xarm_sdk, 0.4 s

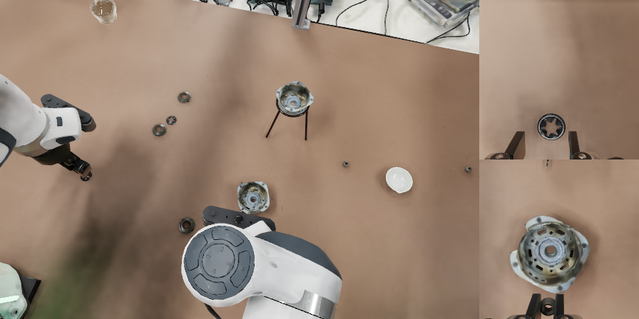R 168 26 97, 0 0 -100, 1 -100 0, 14. L 316 456 48, 1 3 -100, -22 -97 -3, 39. Camera 147 1 757, 38 9 -92, 25 -97 0
right.set_servo_cartesian([168.1, 26.3, 97.4, 179.7, -0.2, 0.4])
right.set_gripper_position(134)
left.set_servo_cartesian([315.7, 456.5, 48.1, -178.4, 0.1, -12.9])
left.set_gripper_position(380)

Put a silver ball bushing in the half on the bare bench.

right.set_servo_cartesian([168.2, 26.3, 97.8, 179.8, -0.2, 0.4])
right.set_gripper_position(0)
left.set_servo_cartesian([313.3, 456.8, 14.0, -180.2, -0.1, -12.8])
left.set_gripper_position(377)
